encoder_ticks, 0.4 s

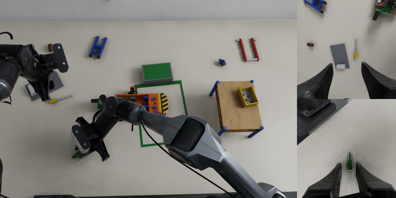R joints 54 146 -108 58 56 -106, 186 221 21, -42 61 -67, 81 58 2, 27. L joints 0 99 -74 3 57 70, 378 302 179, 30 4 -95, -90 -31 -30, 54. Camera 3 3 850, 41 -1 -91, -2 -100 0
2664,3711,817,2705,2681,844,27,2044,3169,1206,2076,2694,2839,54

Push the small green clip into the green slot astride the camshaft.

2665,3715,818,2718,2669,849,0,2044,3169,1206,2076,2694,2839,53
